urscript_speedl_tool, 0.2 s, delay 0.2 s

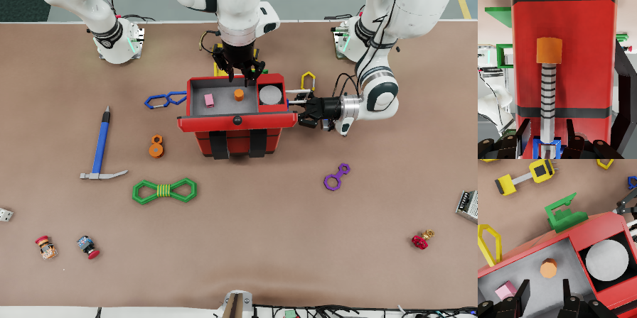R -10 673 475, 0 100 0, 93 0 -37, 43. L 150 852 478, -100 1 -3, 3 0 -100, 46. Camera 1039, -2 94 33, 100 2 0

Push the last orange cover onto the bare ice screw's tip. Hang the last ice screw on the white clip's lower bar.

speedl(in_tool([0.000, 0.000, 0.000, 0.00, 0.00, 0.00]), a=5) # right
rq_move(134) # right
speedl(in_tool([0.002, 0.000, -0.089, 0.00, 0.00, 0.00]), a=5) # left
rq_move(124) # left
